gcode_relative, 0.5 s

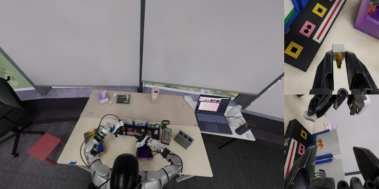R 320 -3 153, 50 86 -12, 35 -8 93, 54. L 323 100 111, 9 -63 -77, -88 -42 24, 17. Camera -56 -62 1019, 67 3 -74, 8 -100 3

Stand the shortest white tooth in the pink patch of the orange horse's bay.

T1 G91 G1 X-0.7 Y0.0 Z0.0 A0.0 B0.0 C0.0 S55.2
T2 G91 G1 X18.5 Y-39.5 Z31.9 A-15.2 B-3.1 C0.6 S0.0
